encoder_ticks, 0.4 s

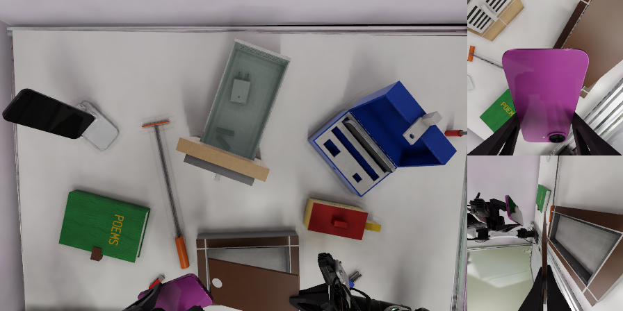R joints 32 86 30 21 -53 51, 209 -108 133, -2 94 -34, 16 -33 -93, 5. L joints -51 89 77 -60 -4 7, 225 139 174, 24 -19 -95, -83 -54 -11, 71. Camera 537 8 599, -8 2 -100, 0 -100 -2
2409,3027,2392,2285,1440,2631,5,1467,3063,2923,1367,2004,2125,71

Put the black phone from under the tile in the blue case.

2408,3040,2389,2298,1447,2630,0,1467,3064,2937,1367,2004,2123,59
